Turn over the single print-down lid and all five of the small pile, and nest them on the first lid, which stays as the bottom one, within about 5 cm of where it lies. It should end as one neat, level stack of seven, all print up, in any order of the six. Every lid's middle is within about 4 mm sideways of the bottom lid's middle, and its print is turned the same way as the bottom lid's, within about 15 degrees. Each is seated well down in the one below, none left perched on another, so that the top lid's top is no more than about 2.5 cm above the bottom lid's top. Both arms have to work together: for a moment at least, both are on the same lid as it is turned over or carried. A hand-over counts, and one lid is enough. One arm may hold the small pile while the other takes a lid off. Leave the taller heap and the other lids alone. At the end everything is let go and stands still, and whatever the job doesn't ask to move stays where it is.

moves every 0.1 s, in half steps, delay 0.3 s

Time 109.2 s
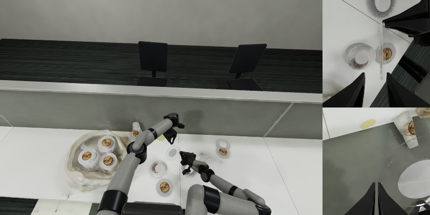C546 R534755386452539579414460467004e599693286 L518734391516593466542463418028e473665337

R502494506 L506496496
L506498496
L504498498
hold
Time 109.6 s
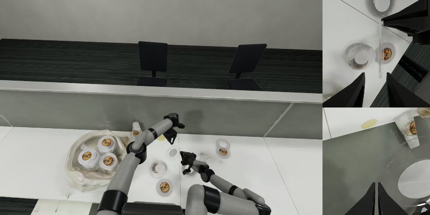C546 R535755386452538579414460468004e598692286 L518733390517593466542462418028e473665337

hold
hold
hold
hold
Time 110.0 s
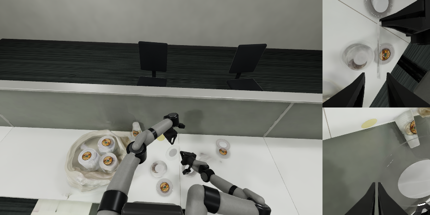C546 R535755386453538579414460468004e598692286 L518733390517592466542462418028e473665337

L505518490
L511536479
L514550473500502500495
L507556476498500500495
L501546484498498500491e494518504
L501534488500500500494e502508500
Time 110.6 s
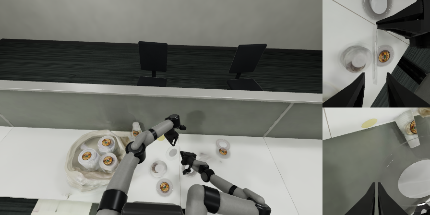C546 R535755386453538579414460468004e598692286 L521738387517593466541462417027e471667338

L498518498502500502491
L500504500502502502491
L500502500502502502493
L500502500500502500495
